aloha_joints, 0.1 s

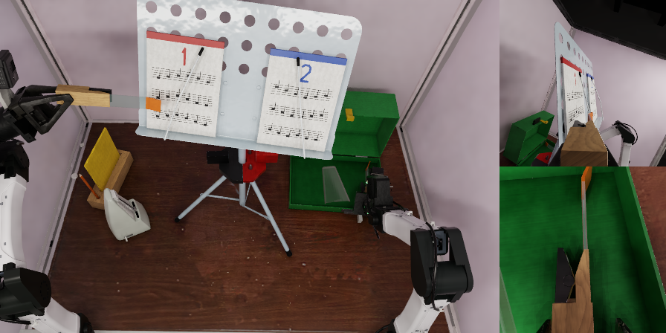R joints 5 106 54 -1 9 11, 437 -392 24, 61 -12 -78, -16 -99 2, 47. L joints 13 95 106 63 73 -93, 342 313 598, 30 -91 27, -92 -20 34, 26. Camera -123 -12 1113, 53 0 -85, 1 -100 1
[0.227, 1.659, 1.851, 1.096, 1.277, -1.629, 0.27, 0.090, 1.842, 0.940, -0.011, 0.163, 0.194, 0.50]

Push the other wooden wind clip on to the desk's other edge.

[0.233, 1.671, 1.834, 1.036, 1.241, -1.631, 0.00, 0.092, 1.856, 0.951, 0.027, 0.141, 0.192, 0.46]
